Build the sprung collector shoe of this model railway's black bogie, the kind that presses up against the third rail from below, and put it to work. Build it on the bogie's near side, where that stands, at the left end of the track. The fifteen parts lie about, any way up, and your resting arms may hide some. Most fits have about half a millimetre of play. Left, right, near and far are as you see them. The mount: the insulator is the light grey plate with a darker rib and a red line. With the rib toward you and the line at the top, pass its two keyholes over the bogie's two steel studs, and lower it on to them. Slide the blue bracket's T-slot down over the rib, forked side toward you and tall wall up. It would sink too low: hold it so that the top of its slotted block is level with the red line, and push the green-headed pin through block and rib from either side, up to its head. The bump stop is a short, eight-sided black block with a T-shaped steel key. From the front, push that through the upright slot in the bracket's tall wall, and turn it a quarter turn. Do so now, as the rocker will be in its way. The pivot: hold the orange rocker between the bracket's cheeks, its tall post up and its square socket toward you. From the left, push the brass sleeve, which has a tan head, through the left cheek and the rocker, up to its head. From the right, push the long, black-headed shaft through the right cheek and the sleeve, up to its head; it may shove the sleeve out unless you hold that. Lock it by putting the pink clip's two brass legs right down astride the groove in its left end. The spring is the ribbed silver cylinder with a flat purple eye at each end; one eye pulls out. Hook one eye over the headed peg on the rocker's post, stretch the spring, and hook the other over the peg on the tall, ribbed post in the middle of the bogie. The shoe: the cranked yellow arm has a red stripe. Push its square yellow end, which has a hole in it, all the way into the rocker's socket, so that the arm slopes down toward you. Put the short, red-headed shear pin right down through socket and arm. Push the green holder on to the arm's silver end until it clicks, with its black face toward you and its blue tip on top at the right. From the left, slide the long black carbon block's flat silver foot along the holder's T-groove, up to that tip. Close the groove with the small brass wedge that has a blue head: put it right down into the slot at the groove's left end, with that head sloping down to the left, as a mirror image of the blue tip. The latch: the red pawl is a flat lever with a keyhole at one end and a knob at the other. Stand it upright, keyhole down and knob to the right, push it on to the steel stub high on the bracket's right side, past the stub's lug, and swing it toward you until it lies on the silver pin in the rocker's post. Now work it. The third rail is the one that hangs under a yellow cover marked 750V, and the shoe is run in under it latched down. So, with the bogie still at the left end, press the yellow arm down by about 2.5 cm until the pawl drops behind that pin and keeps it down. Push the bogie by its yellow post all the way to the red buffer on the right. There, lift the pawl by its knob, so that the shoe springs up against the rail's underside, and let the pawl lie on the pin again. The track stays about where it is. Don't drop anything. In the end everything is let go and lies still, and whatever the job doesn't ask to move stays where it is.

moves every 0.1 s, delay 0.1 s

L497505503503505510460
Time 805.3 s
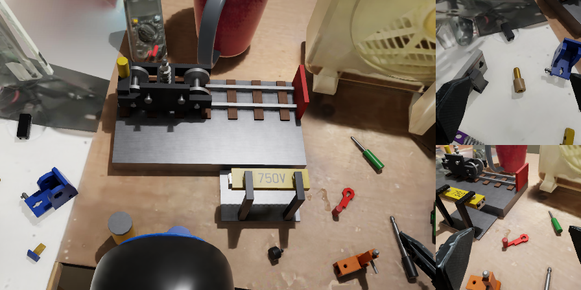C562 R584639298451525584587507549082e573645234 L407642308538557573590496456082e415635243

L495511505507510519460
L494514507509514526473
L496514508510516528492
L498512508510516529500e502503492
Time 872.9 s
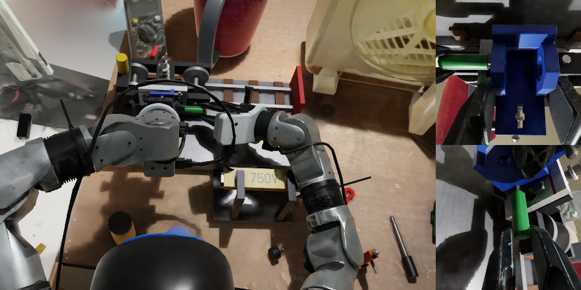C562 R505659353417535542506430571013e555651289 L489654350498570571400500498039e447618297

R498498499
R498498500
R498498501
R498498501
R499499501
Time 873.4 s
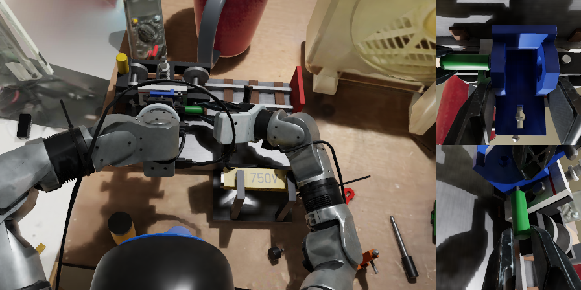C562 R504659353416535541506430571013e555651290 L489654350498570571400500498039e447618297

R500500501
R500501502
R500502502
R500502500
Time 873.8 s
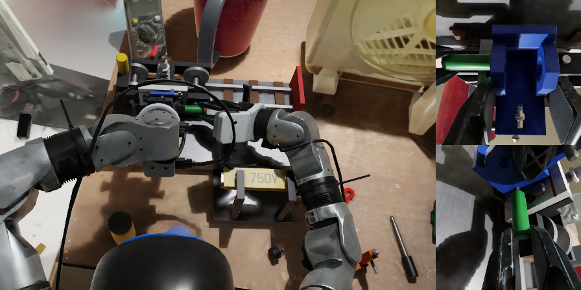C562 R504659353416535541505430571013e554651290 L489654350498570571400500498039e447618297

R500503499
R499503499
R499504498
R500503497
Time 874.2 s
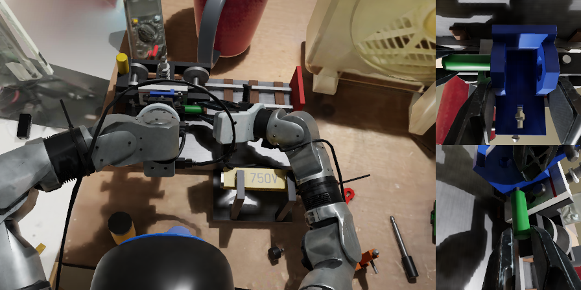C562 R504659353416535541504429570013e554651290 L489654350498570571400500498039e447618297

R499503497
R499502496
R499501496
R499501496
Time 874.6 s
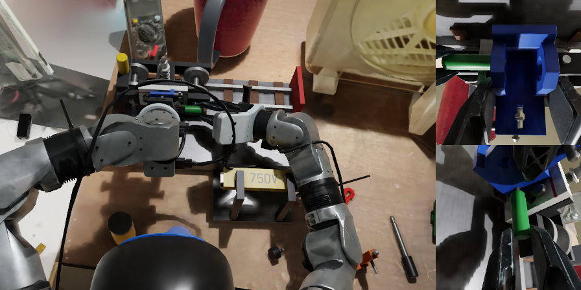C562 R504659353416535542505429570013e555651290 L489654350499570571400500498039e447618297

R499501497
R499500499
hold
hold
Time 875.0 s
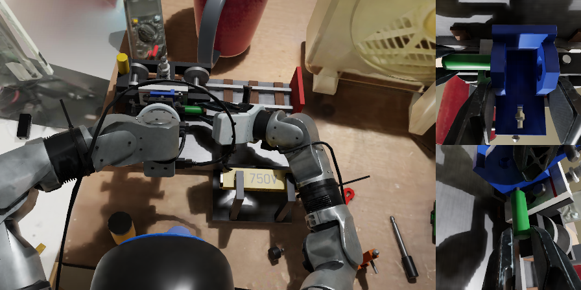C562 R504659353416535542506429571013e555651289 L489654350499570571400500498039e447618297

hold
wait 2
R501500499
R503500500
R505500500499500500490
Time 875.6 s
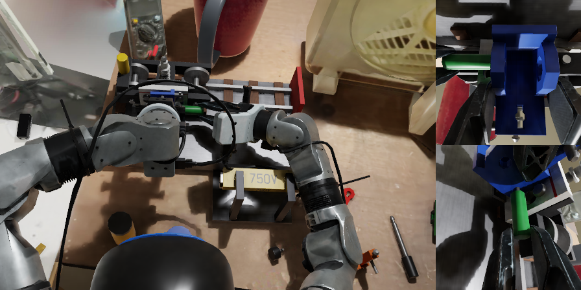C562 R504659353416535542506430571013e555651290 L489654350499570571400500498039e447618297

R506500500
R506500500
R506500500
R505500500
